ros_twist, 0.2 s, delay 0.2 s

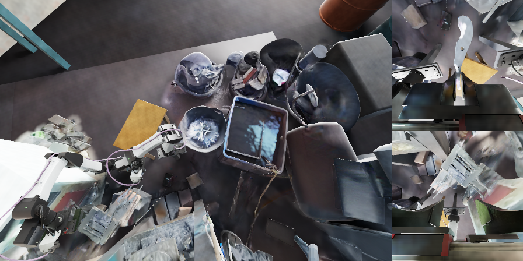R 276 -273 589, 48 -1 -88, -1 -100 0, 87. L 52 36 378, 23 -9 -97, -17 -98 5, 11. Camera 221 358 1477, -26 7 -96, 24 97 1

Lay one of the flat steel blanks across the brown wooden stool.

right_twist: {linear: {x: 0.000, y: 0.000, z: 0.000}, angular: {x: 0.00, y: 0.00, z: 0.00}}
right_gripper: {position: 0.087}
left_twist: {linear: {x: -0.135, y: -0.009, z: -0.008}, angular: {x: -0.02, y: 0.02, z: -0.64}}
left_gripper: {position: 0.000}
